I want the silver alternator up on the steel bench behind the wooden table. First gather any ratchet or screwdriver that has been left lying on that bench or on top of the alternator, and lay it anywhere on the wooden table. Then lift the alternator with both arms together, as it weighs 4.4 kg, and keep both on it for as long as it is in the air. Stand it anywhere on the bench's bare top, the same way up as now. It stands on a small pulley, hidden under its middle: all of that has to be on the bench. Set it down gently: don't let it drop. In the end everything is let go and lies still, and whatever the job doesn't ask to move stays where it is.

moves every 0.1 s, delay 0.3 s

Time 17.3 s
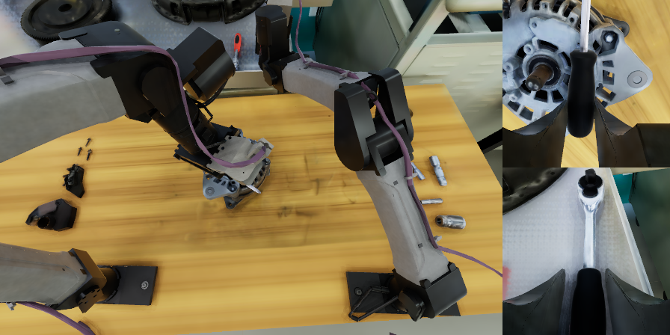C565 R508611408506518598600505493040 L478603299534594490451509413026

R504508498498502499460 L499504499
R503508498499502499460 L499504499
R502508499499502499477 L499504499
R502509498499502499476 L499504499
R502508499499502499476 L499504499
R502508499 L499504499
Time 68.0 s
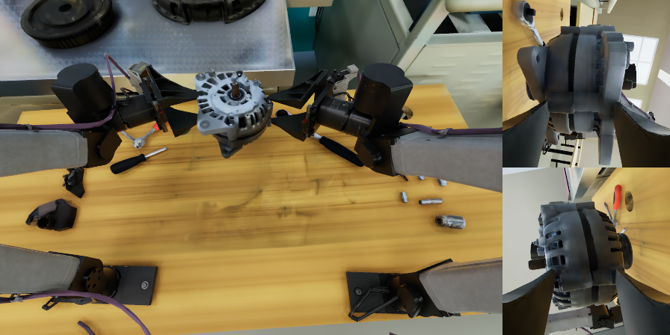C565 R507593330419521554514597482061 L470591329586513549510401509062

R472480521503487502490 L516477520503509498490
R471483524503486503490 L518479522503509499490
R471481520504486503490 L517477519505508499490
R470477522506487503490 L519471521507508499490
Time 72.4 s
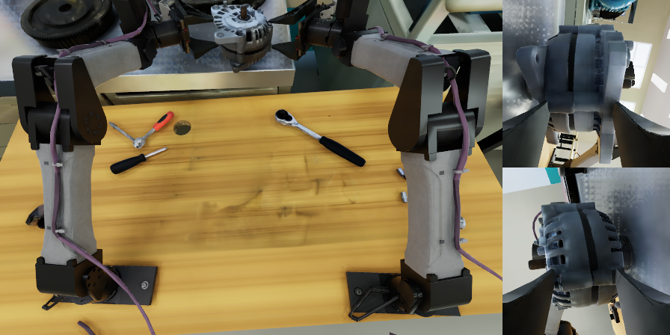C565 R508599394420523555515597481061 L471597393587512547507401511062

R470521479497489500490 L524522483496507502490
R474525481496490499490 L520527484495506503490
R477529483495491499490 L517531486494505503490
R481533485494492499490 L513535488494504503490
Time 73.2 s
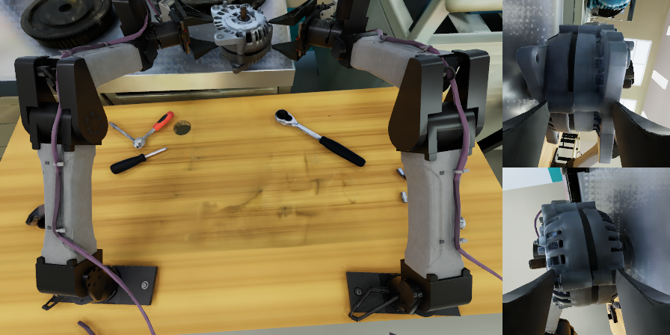C565 R508599394419521555514598483061 L471597393588510546506401509062

R493544491492496497490 L504547493490500504490
R492544491492496497490 L504547493490500504490
R494546492491496497490 L502549493490500504490
R497548493491497497490 L500551494489499505490
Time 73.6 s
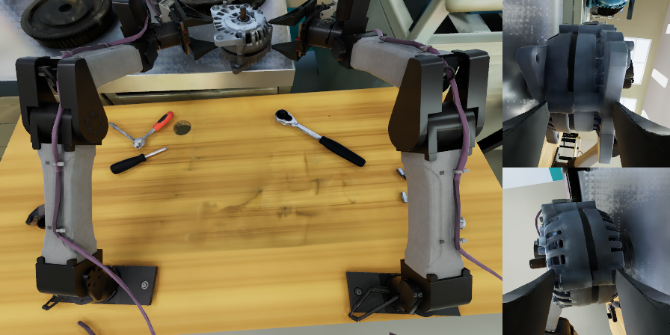C565 R508599394419521554514598484061 L471597393588509546506400508062

R499550494490498497490 L499553495489498505490
R501552495490498497490 L497555496489498505490
R501552495490498496490 L497555496489498505490
R500552494489498496490 L497555496489498505490
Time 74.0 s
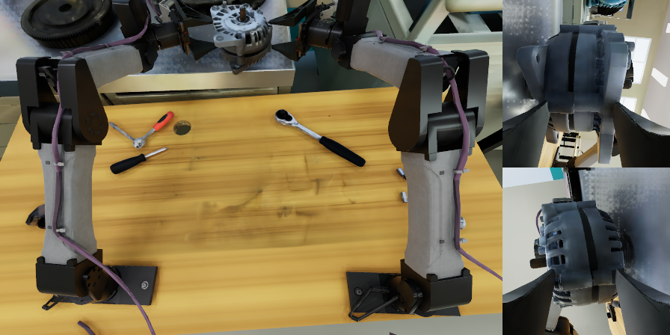C565 R508599393418520554514598485061 L471597393588509546506400508062

R499552494489498496490 L497555496489498505490
R498552494490498496490 L498555496489498505490
R499552494490498496490 L498554496489498505490
R499552495489499496490 L498552496490498505490
R499553495489499496490 L498551496490498505490
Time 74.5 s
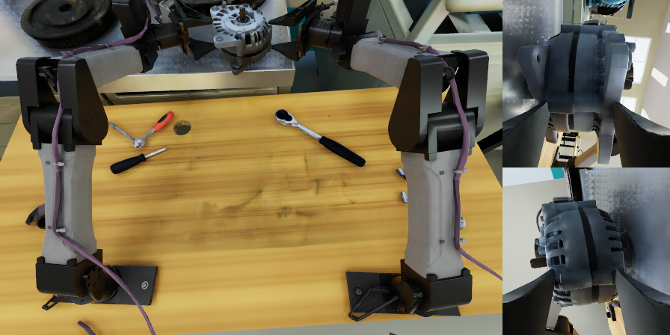C565 R508598393418520554514598485061 L471597393589509546506400508062

R499552495489499496490 L498551496489497505490
R500552495489499496490 L498551496489497505490
R500553495488499496490 L498551496489497505490
R500552495488499496490 L498551497489497505490
R499552495489499497490 L498551497489497505490
R499552495488499497490 L498549497490497504490
R500553495488500496490 L498549497490497504490
R500552496488500496490 L498550497489497504490
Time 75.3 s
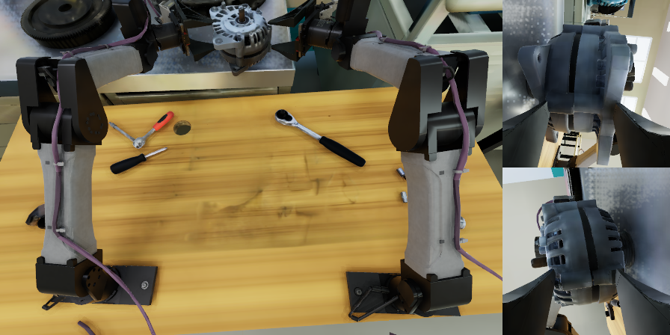C565 R507598393418519553514598486061 L470598392589509545506400507062

R500553496488500497490 L498550497489497504490
R500552496488500497490 L498550497489497504490
R500553496488500496490 L498549497489497504490
R500553496488500496490 L498549498489497504490
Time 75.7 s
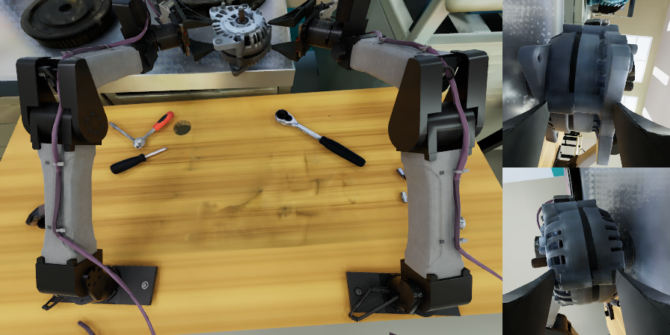C565 R507598393418519553514598487061 L470598392589509545506400507062

R500552496488500496490 L498549497489497504490
R500552496488500496490 L498549498489497504490
R500553496488500496490 L498549498489497504490
R500500500500500500490 L500500500500500500490
hold
R499503500 L500502500
R499503499 L500503500
R500514499496500499490 L500513500497499501490
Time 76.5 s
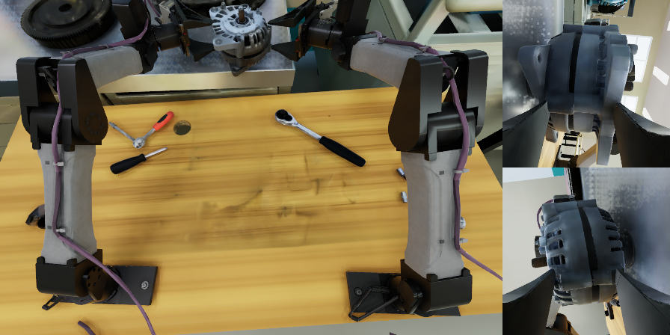C565 R507598393417519553514598487061 L470598392589509545506400507062

R500525498493500498490 L499523500494499501490
R500536497491500497490 L499532500492498502490
R500546496488501496490 L499541500490498503490
R501555495486501496490 L498550500488498503490
R501563495484501495490 L498557500486497504490
R501563495484501495490 L498557500486497504490
R501562495485501495490 L498555500487497503490
R502562495485501495490 L498555500488497503490
R502562495484501495490 L498556500487497503490
R502562495484501495490 L498556500487497504490
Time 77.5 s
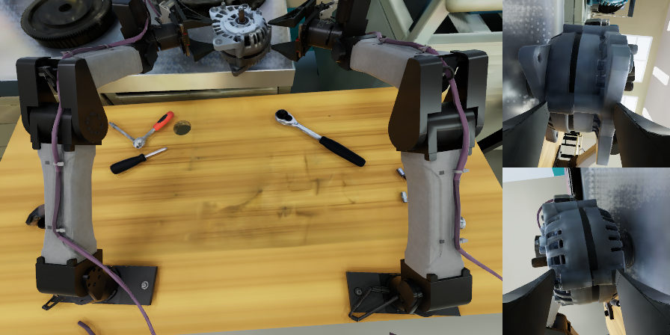C565 R507598393417519553514598487061 L470598392589509545506400507062

R501562495485501495490 L498557500487497504490
R501562494485501495490 L498556500487497503490
R501562494484501495490 L498555500487497503490
R501562494484501495490 L498556500487497504490
R502562495485501495490 L498556500487497504490
R502562495485501495490 L498555500488497503490
R501562495484501495490 L498556500487497503490
R501562494485501495490 L498556500487497504490
R501562494485501495490 L498556500487497504490
R502562495484501495490 L498555500487497503490
R501562495484501495490 L498555500487497503490
R501562495485501495490 L498556500487497503490
R501562495485501495490 L498556500487497504490
R502562495485501495490 L498556500487497504490
R502562495485501495490 L498556500487497503490
R501562495485501495522 L498555500487497503520
R501562494485501495522 L498556500487497503520
R501562495485501495519 L498556500487497504518
R503570498485503492500 L498554502491496505500
R504571498485503492500 L497553502492496505500
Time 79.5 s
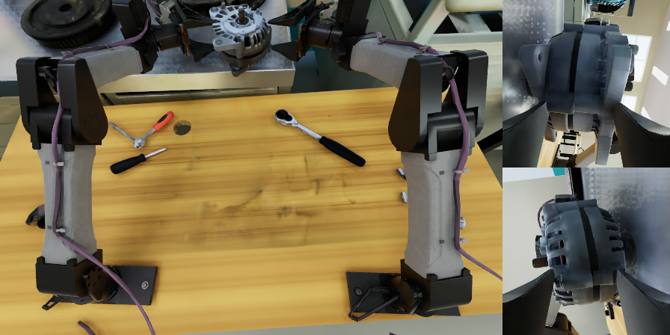C565 R507596392416517552511598487081 L471599392589510544505401511080

R504571498485503492500 L497552502493496505500
R504571498486503492500 L497552502493496505500
R508570495486504492500 L492551500493495505500
R513568492485504492500 L486550497493494505500
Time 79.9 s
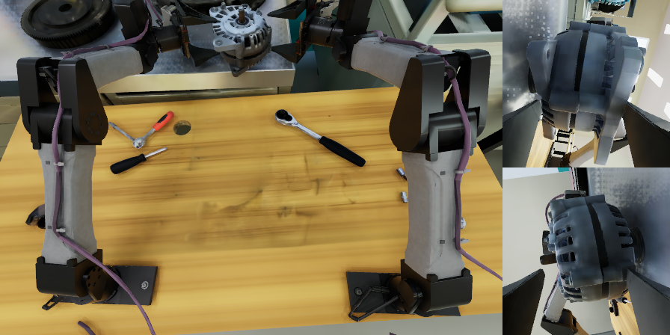C565 R507596392416517552511598487083 L471599391589510544505401513081

R517567487485505492500 L480546495493493505500
R522566486485506491500 L476543493492493505500
R526563485486508491500 L472540492493492505500
R521573491486508490500 L473540496494492505500
R514591497482507490500 L477540500494492505500
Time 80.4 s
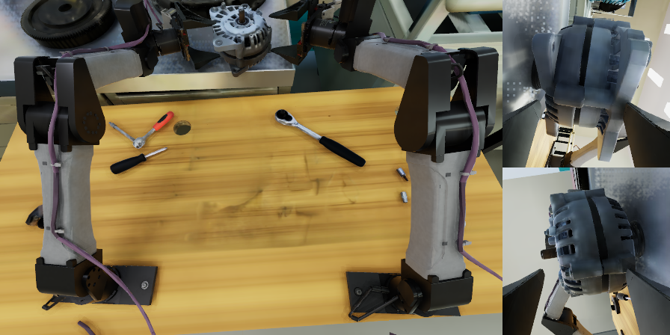C565 R508594390416516551510599486083 L470600389589511544505401513082

R509606500479506489500 L482540503494493505500
R508610501478506489500 L484540503494493505500
R507609501479506489500 L485540504494493505500
R507608502479506489500 L485540503494493505500
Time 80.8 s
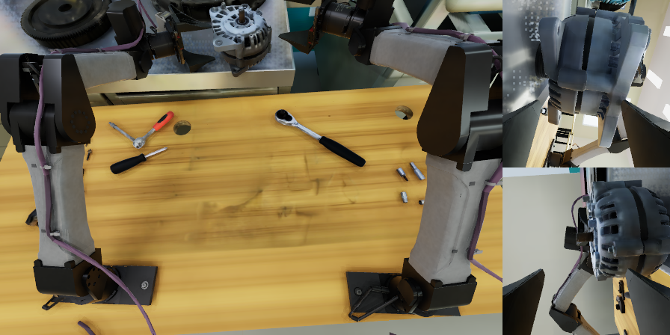C565 R513583387416510554508599493083 L467600387589511545505401514081

R508608502479506489500 L485540504494493505500
R508607502479506489500 L485540504494493505500
R508607502479506489500 L485540504494493505500
R508607502479506489500 L485540504494493505500
R508607502479506489500 L485540504494493505500
R508607502479506489500 L486538504494493504500
R507601503481506489500 L487536504494494503500
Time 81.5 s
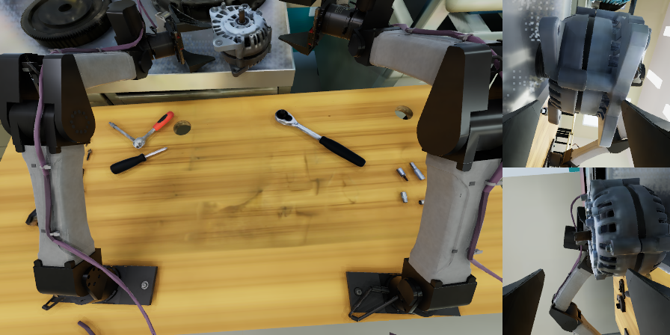C565 R512584386416510553508599492083 L467600387589511545505401514081

R500500500500500500500 L500500500500500500500
R500500500500500500500 L500500500500500500500
hold
R501512501497501498500 L499502501
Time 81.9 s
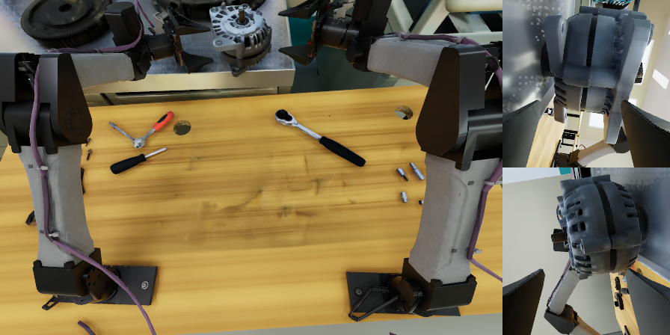C565 R513593385417517553510598484083 L466601386588512546507401511081

R501521503496501498500 L499502501
R500522503496501497500 L499502501
R500523503496501497500 L499502501
R504523499496501497500 L497494500
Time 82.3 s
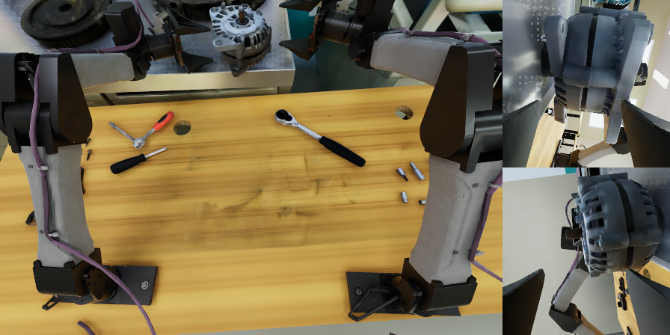C565 R513587385417514554508599487083 L466601386588512546507401511081

R507523496496503497500 L495485499
R511524490496504497500 L492476497500499500506
R514524488496505497500 L490468495501499500505
R517525487496506497500 L487463489503498500500
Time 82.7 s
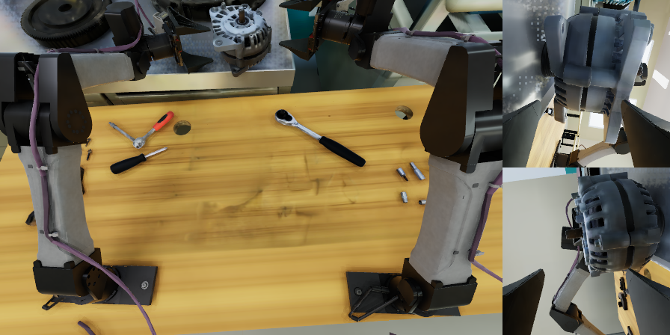C565 R513587384417514554508599487083 L466601386588512546507401512081

R518526487495507497500 L485458483506497500500
R519528486495508497500 L483456479507495500500
R519528487495509497500 L483456478508494500500
R514528493494507497500 L489463485508496500500
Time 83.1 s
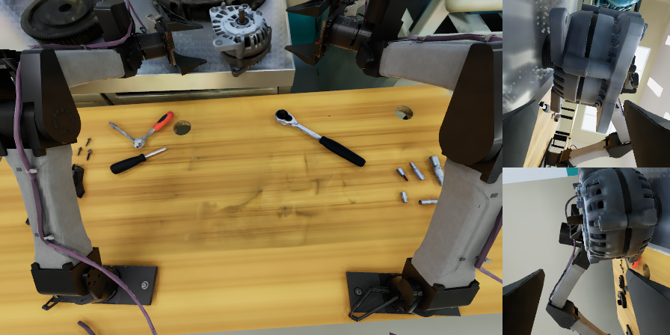C565 R517586379418512556507599489083 L461599384587516547507402519086

R513528496494507497500 L491469487507497501500
R512528496494507496500 L492474487506497501500
R512528495494507496500 L492474487506497501500
R511526497495506497500 L492471489508497501500
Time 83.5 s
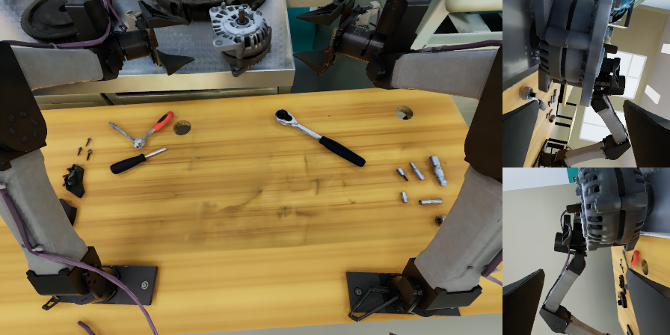C565 R522586373420512559506599488083 L455592377584515553506402518086

R510526499496506497505 L494471491509498501500
R509528500495506497505 L496473492508498501500
R508529500494505497500 L497476493507499501500
R508527500494505497500 L497476494507499501500
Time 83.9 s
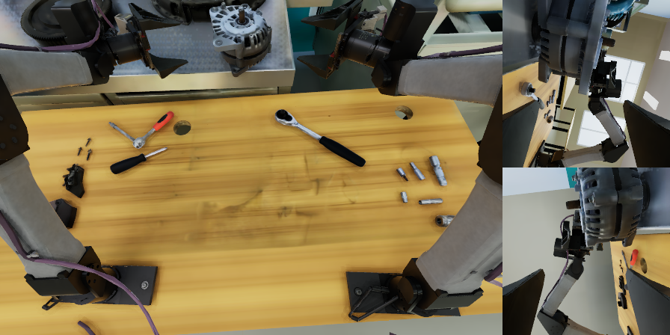C565 R524586370422512562506599488084 L452590373581516556505402520086

R508526500494505496500 L496476494507499501500
R508526500495505496500 L497476494507499501500
R507526502495505497500 L499477495507499501500
R505528504494504497500 L501479497507500501500
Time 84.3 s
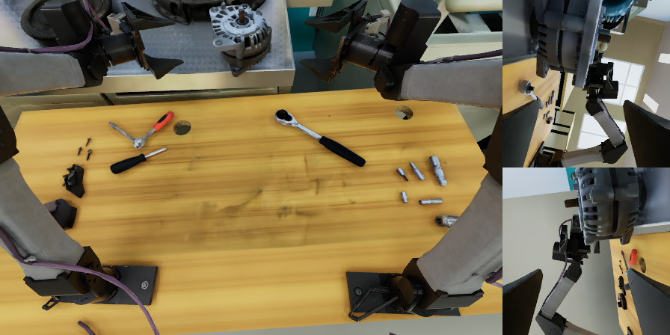C565 R526586368423512563506599488087 L450588371580516558505402519086

R505529505494504497500 L502480499507500500500
R504529505494504497500 L502480499507500500500
R504529505494504496500 L502481499507501501500
R504529505494504496500 L502481499506501501500
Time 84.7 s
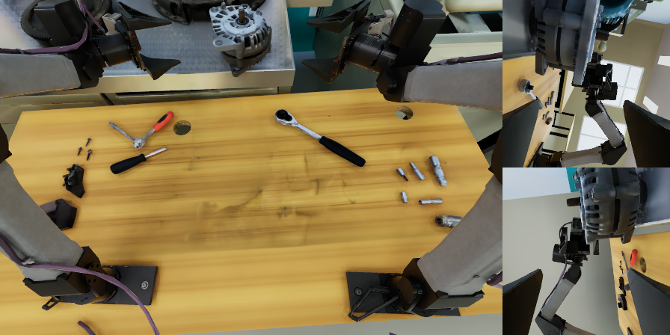C565 R527586368424512564506599488087 L449587370579516559505402519086

R504528505494504497500 L502481499507501501500
R504528504494504497500 L502480499507501501500
R504529504494504497500 L502480499507501501500
R504529504494503496500 L502480499507501501500
R504528504495503496500 L503480499507501501500
R504527505495503497500 L503480499507501501500
R504527505494503497500 L503482499507501501500
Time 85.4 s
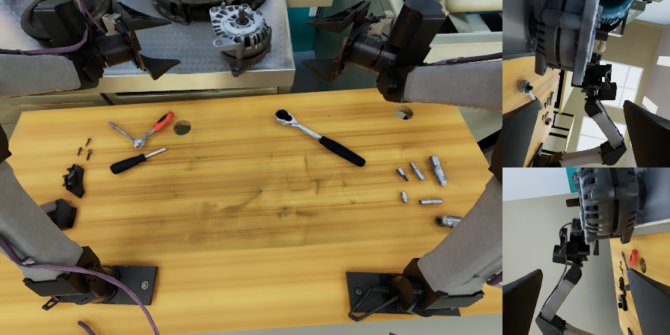C565 R527586368424512564506599488087 L449587370579515559505402519086

R503528504494503497500 L502484500506501501500
R503527504494503497500 L502485500506501501500
R503527504494503497500 L502485500506501501500
R503527504495503497500 L502485500506501501500
